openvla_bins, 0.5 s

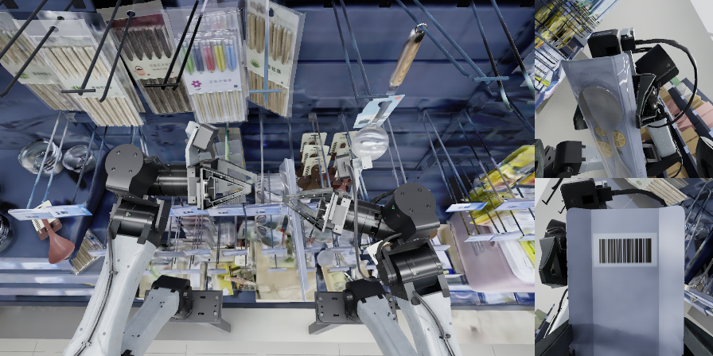R 49 37 542, -95 -26 17, 18 -3 98, 62. L -36 7 530, 100 3 -6, -6 17 -98, 94. Camera 1707, -1 -49 -87

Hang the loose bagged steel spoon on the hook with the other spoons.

118 134 128 135 117 110 149 127 129 127 129 128 129 241
